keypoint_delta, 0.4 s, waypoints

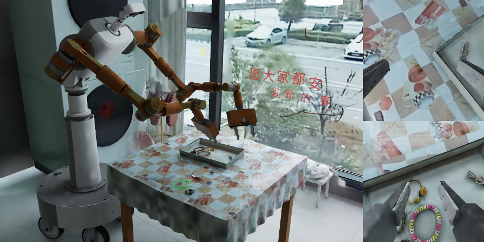R 174 808 1912, 44 85 29, 55 0 -83, 32. L 352 786 1903, 17 85 -50, -95 0 -32, 84. Camera 881, 0 34 94, 100 0 0

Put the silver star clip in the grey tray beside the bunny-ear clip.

R499497500504499497499499504 L499500500505501502498499497
